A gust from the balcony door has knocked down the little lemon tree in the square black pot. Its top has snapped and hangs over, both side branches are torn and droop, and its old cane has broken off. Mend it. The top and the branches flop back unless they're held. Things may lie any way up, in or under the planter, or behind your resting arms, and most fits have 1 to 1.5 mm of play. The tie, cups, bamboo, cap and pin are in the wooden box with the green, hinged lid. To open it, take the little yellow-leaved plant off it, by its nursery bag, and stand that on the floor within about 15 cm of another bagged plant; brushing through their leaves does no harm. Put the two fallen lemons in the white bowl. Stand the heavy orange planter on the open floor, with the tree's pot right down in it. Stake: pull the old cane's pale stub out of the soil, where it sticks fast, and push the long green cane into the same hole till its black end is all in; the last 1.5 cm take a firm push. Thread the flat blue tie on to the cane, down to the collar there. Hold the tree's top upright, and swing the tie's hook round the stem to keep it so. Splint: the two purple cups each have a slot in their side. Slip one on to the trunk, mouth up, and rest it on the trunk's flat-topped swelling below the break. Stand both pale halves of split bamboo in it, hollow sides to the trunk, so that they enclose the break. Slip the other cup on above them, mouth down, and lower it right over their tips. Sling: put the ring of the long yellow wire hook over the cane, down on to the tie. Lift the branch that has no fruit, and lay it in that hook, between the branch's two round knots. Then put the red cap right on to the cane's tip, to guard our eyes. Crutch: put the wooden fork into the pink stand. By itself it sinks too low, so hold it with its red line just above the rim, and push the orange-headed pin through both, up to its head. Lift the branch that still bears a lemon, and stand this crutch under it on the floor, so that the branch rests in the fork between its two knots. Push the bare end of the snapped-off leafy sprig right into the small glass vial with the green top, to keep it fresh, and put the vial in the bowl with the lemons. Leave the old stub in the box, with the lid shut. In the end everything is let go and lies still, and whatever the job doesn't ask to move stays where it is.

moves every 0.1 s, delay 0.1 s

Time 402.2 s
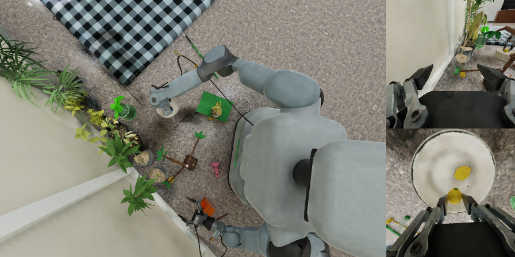C587 R453803305493599514411500455036e533688324 L482758152413528541543502590102e623690137

R502516499
R502513500
R501510500
R501509500
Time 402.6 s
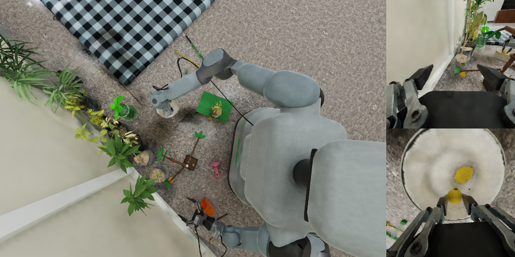C587 R453808305493599514411500455036e533690321 L482758152413528541543502590102e623690137

R501509500
R501506500
R501506500
R501507499
